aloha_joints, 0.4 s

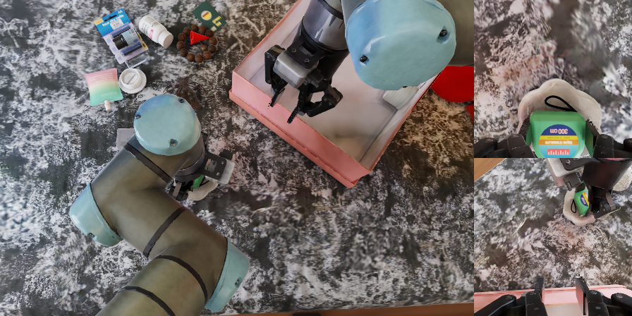R joints 85 -77 93 -93 -80 38, 521 -115 191, -21 20 -96, 69 73 0, 37. L joints 51 -79 124 -136 -90 -107, 438 65 37, 0 1 -100, -93 38 0, 58. Camera 299 -12 702, 25 -3 -97, -4 -100 2
[0.883, -1.380, 2.170, -2.370, -1.568, -1.859, 0.66, 1.484, -1.345, 1.626, -1.626, -1.397, 0.661, 0.43]

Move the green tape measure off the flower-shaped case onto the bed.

[0.884, -1.461, 2.122, -2.241, -1.568, -1.859, 0.20, 1.484, -1.345, 1.626, -1.626, -1.397, 0.661, 0.43]
